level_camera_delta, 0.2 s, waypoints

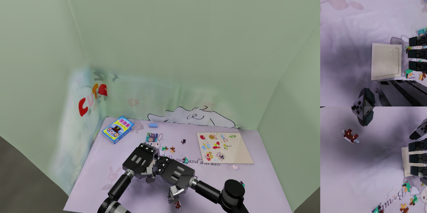R 42 833 244, 8 98 -19, 28 -20 -94, 114, tips -111 -40 144, -161 -174 131, -135 -193 126, -109 -213 118. L -49 833 330, 2 98 -19, -19 19 96, 114, tips -112 43 143, -159 172 129, -134 194 129, -107 213 120. Base. Camera 885, 0 71 71, 100 -1 0

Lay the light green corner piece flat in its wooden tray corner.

R499500501500500500500t499500500i501501500m500500500r500499500 L503502501500500499499 B500500500
